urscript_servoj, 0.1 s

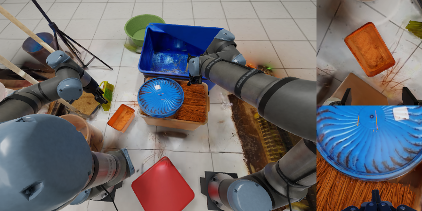R joints -71 -113 -100 -61 113 -86, 559 -147 351, -17 35 -92, 96 25 -8, 0. L joints -59 -87 -125 -61 80 -93, 428 354 364, 3 -18 -98, 83 55 -7, 75. Camera 71 -3 1015, 44 5 -89, 6 -100 -3
servoj([-1.2395, -1.9674, -1.7394, -1.0625, 1.9682, -1.4982]) # right
rq_move(255) # right
servoj([-1.0327, -1.5207, -2.1873, -1.0675, 1.4012, -1.6182]) # left
rq_move(36) # left

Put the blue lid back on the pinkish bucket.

servoj([-1.2598, -1.6002, -2.1303, -1.0489, 1.3407, -1.6270]) # left
